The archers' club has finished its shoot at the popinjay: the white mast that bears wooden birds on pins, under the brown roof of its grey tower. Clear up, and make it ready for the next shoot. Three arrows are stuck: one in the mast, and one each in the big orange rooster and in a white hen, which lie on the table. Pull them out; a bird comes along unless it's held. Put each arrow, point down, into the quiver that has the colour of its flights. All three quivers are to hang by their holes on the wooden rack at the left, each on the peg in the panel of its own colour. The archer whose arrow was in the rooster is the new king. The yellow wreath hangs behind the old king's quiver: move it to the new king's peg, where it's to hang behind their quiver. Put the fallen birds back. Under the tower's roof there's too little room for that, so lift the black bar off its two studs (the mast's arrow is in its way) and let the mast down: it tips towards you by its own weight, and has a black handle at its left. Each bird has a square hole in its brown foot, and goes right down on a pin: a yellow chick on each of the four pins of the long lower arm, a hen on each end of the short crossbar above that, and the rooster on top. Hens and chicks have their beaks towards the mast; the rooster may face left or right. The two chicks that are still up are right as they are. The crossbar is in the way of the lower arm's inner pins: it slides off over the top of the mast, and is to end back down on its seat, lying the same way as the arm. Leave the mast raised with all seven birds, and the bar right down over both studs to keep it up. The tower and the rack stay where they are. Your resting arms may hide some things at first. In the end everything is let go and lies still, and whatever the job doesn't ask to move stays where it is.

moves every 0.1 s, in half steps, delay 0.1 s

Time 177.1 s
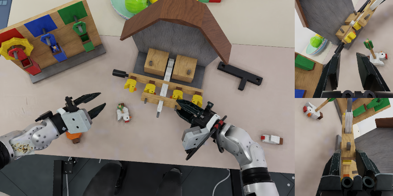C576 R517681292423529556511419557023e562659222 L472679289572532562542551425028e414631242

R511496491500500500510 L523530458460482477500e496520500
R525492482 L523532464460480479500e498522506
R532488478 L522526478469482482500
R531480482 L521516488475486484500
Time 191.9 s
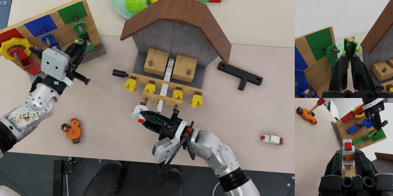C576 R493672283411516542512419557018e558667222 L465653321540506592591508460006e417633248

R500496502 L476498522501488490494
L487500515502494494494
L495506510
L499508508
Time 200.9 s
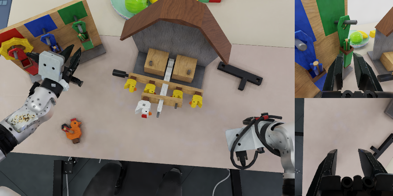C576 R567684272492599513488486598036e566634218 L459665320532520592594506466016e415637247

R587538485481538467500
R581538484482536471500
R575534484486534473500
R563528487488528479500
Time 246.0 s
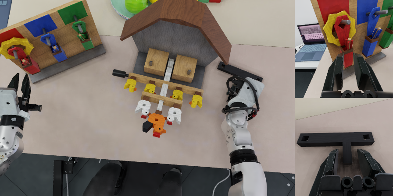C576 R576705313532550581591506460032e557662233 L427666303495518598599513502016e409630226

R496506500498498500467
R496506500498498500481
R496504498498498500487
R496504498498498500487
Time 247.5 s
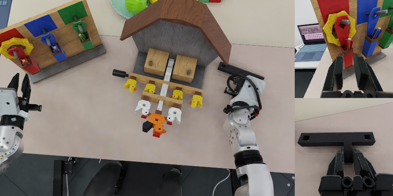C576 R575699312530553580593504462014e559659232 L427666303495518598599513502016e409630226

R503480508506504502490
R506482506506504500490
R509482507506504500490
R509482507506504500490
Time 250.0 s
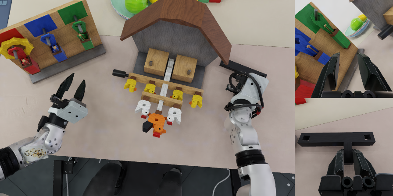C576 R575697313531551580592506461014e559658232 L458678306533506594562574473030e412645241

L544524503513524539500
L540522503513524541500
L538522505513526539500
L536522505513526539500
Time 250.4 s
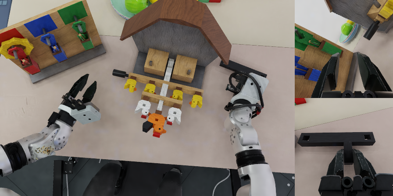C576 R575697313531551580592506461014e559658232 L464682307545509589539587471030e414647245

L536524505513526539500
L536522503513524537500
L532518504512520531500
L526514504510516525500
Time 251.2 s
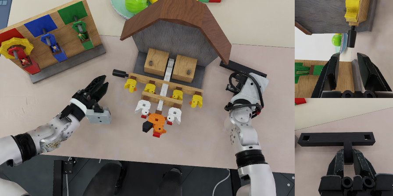C576 R575697313531551580592506461014e559658232 L471688308558518579505597475030e418648249

L520500504509512513500
L518498505509510515500
L516498503505508510500
L508498501502504506500
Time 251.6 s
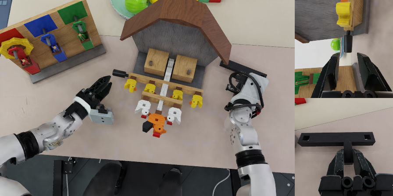C576 R575697313531551580592506461014e559658232 L473689309561519577496598478030e419649250

L506496502
L506494500
L506494502
L508492501
L506494500
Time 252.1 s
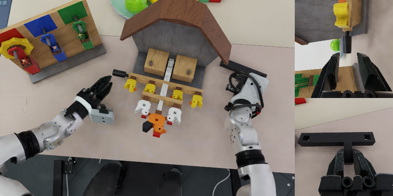C576 R575697313531551580592506461014e559658232 L473688309561520577496598479030e419649250

L504498500
hold
hold
hold
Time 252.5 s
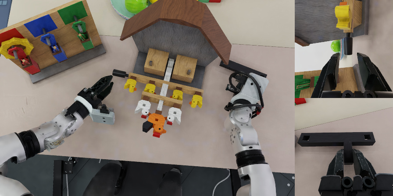C576 R575697313531551580592506461014e559658232 L474688309562519576495598479030e420650251

hold
L511504511
L522508522502500500500
L524512532
L519510535
L514506531
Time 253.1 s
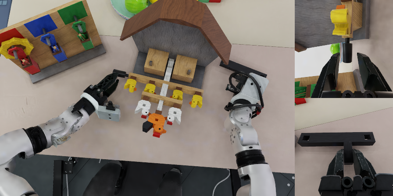C576 R575697313531551580592506461014e559658232 L479690313562519576495598479030e423652254

L512502525
L505498518
L501496510
L498494506500498498469
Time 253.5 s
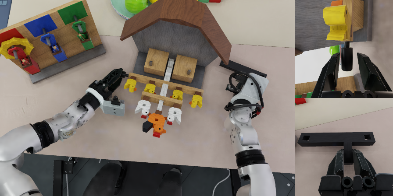C576 R575697313531551580592506461014e559658232 L480691316562519576494598480030e426653256

L500494504500498496469
L498500502500498498481
L498500502500498498481
L500500502500500498481
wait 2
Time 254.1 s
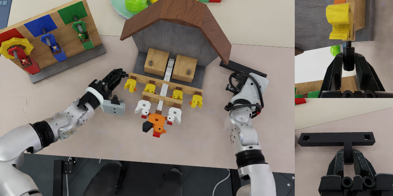C576 R575697313531551580592506461014e559658232 L480691316562518576495598481020e426653256

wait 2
L502488504
L502480506
L503470512
L503462516
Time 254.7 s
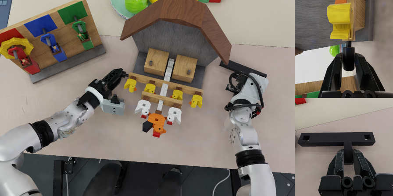C576 R575697313531551580592506461014e559658232 L480691316562521576494597478020e426652256

L504454522506498498490
L504454524506498498490
L506458526
L506460526
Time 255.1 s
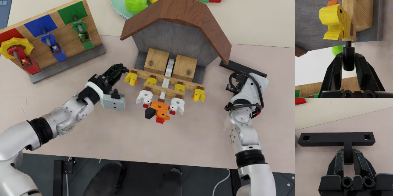C576 R575697313531551580592506461014e559658232 L481686319562521576495597478020e426650257

L506462528
L508464525
L508466527
L508470527
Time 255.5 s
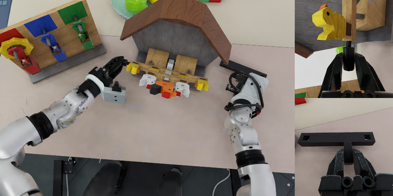C576 R575697313531551580592506461014e559658232 L482682323562520576495598479020e428649258

L508472529
L508474529
L508478531
L508482529
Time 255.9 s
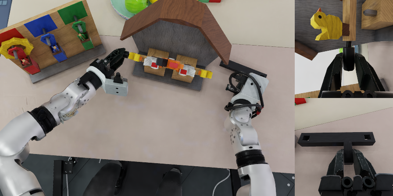C576 R575697313531551580592506461014e559658232 L483679328562519576495598480020e431648260

L506486522
L503490518
L503492516
L503492516
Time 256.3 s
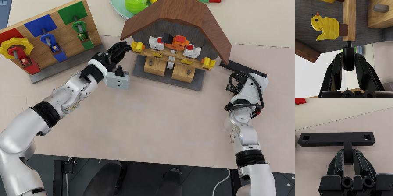C576 R575697313531551580592506461014e559658232 L484677331562518577495598480020e433648261

L503494514
L503494514
L503494514
L503496514
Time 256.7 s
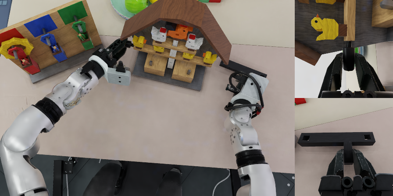C576 R575697313531551580592506461014e559658232 L485677333562518576495598480020e436649262

L503496510
L500498504
hold
hold
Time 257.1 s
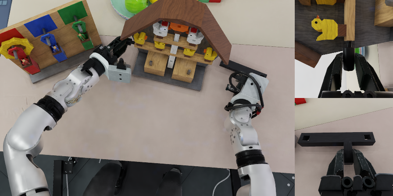C576 R575697313531551580592506461014e560658232 L485677335562518577496598480020e437649263

hold
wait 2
R488490479498498494490
R479478459495494490490
R464466445495490488490
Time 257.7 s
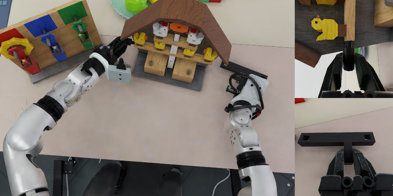C576 R575696309533551579592501461014e561656229 L485677334562518576496598480020e437649263

R451462441497488490490
R451462441499490492490
R451462441510488499490
R451462441518486505490
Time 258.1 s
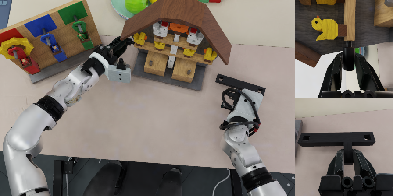C576 R569691297532551580594495466014e565649220 L485677334562519576496598480020e437649263

R451462441523486508490
R434460471525486512490
R417460496527488514490
R420470506523490512490
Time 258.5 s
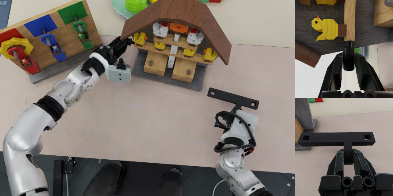C576 R559685290523543587596505472014e566645215 L485677334562519576496598480020e437649263

R427482518515494507490
R430492531508496503490e484570531
R429500539504496504490e477578546
R435506539
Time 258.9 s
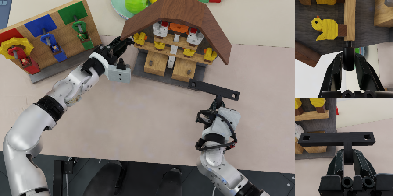C576 R545681296518536592596514476014e564654220 L485677334562519576496598480020e437649263

R439502543496500496490
R437506543494500496490
R439508541486500495490
R443510536482498495490
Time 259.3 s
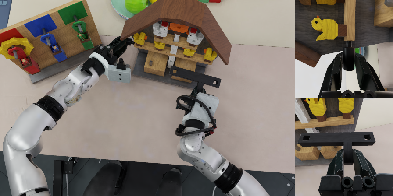C576 R534680305518536592596514476014e558662231 L485677334562519576496598480020e437649263

R450508532482498495490
R469512516486500495490
R473510514488500497490
R475504514488498497490
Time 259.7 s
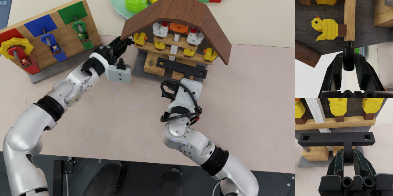C576 R528680309519543588596510475014e552663240 L485677334562519576496598480020e437649263

R469500516490496497490
R477502514490498497490
R479504510492498497490
R483508507494498496490
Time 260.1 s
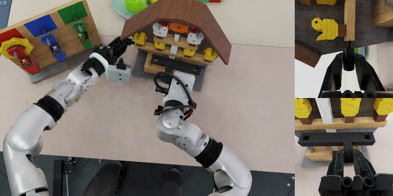C576 R524680312519547586596508475014e549662244 L485677334562519576496598480020e437649263

R484512505496498498490
R484514505496498498490
R484512507
R488504507
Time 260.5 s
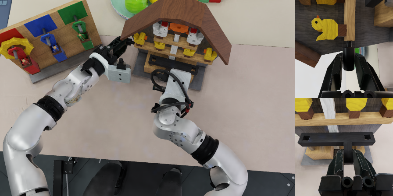C576 R523683312520550584596506474014e547663245 L485677334562519576496598480020e437649263

R490500505
R490494503
R490494503
R490494503
R490494503
R492496503
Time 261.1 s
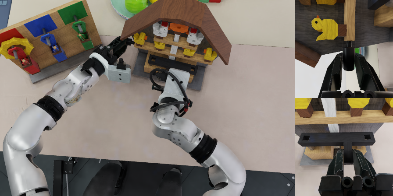C576 R523683313520550584596505474014e546663245 L485677334562519576496598480020e437649263

R494498500
R496498500
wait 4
R498502498
R496502498500498500490
R496504498
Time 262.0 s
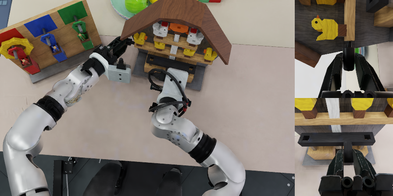C576 R521683313519549585597506476014e546663246 L485677334562519576496598480020e437649263

R498506498
R500510498
R502512500
R502512500
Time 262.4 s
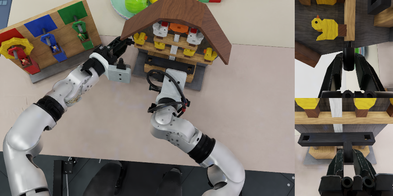C576 R521683313518549585597505477014e546663246 L485677334562519576496598480020e437649263

R502512500
R504514498
R506514498
R504516500
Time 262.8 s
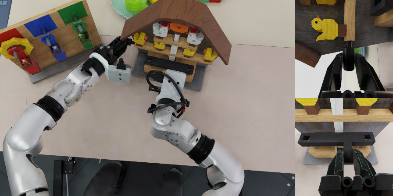C576 R521685313518549585597506477014e546664245 L485677334562519576496598480020e437649263

R504518500
R504522500
R502526498
R502520498
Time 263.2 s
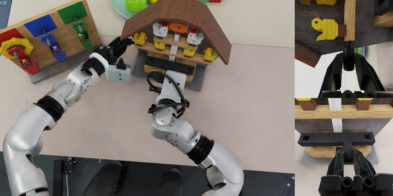C576 R521687313519548586597505476014e546665245 L485677334562519576496598480020e437649263

R500520498
R500522498
R500520498
R500514498
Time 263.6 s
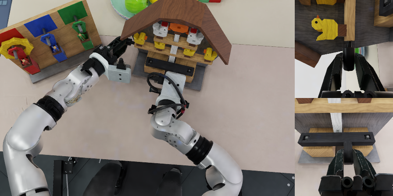C576 R521689313519548586597505476014e545666244 L485677334562519576496598480020e437649263

R500510498
R500508498
R500506498
R500506498
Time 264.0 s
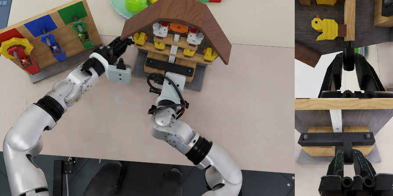C576 R521690313518549585597506476014e545666244 L485677334562519576496598480020e437649263

R500504498
R500504498
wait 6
R500502498498500500514 L500500500500500500514
R500502498498500500511 L500498500500500500513
R500500498498500500509 L500500500500500500511
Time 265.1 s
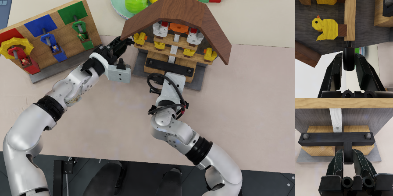C576 R521691312518551584597505477024e545666244 L485676335562518577496598481030e437649263

R502490504 L504504498
R502490504 L506506498
R502490506 L506506498
R502490506 L504504498
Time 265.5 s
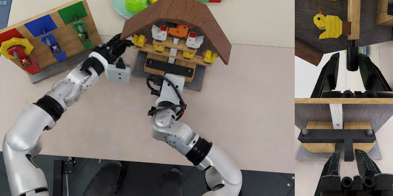C576 R521691312518551584597505477024e545666244 L485676335562518577496598481031e436648262

R497482484 L484498479
R493476462 L469492462
R502460452506496504500 L452488447498500496500
R517452455509490507500 L453488441495500492500
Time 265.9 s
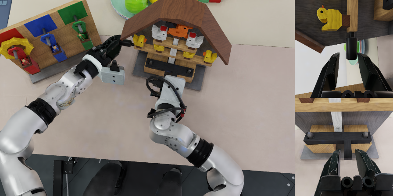C576 R520686308517549586597507477024e548665242 L479675331561518577495598480031e430646260

R518462471509492507500 L469492456495500492500
R521460480511488511500 L467490462493500488500
R531458484513486513500 L453490463491498487500
R551446484517484513500 L433488459491494483500
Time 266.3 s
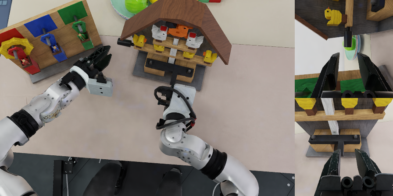C576 R527679304511544589598512482024e555662236 L470674324560519578499597477031e422644254

R525460490513486511500 L462490469493498486500
R533470489513486509500 L464492469493498484500
R545478487513484507500 L449494468491496483500
R569474483514486503500 L429494461486492479500
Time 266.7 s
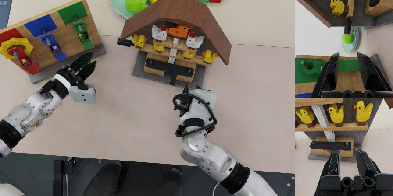C576 R534674301502539592598517491024e562655226 L460673318559518579507596472031e415641247

R540470493514488503500e518470448 L456492473491496483500
R542472495512488499500e511466455 L456492473491496481500
R554480492508488495500 L446496472489494481500
R575482486507490489500 L421496466486490477500
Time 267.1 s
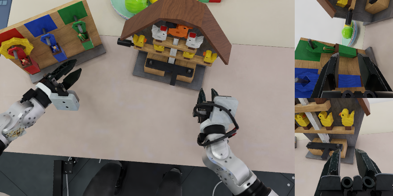C576 R543672299495535593599516500024e566647216 L451672312559518579517593467031e412638240

R550476494510492495500 L446498476489492483500
R542484499508494495500 L444500476489492481500
R542498497502494494500 L436500475487492481500
R556516492495496490500 L415502468482488477500
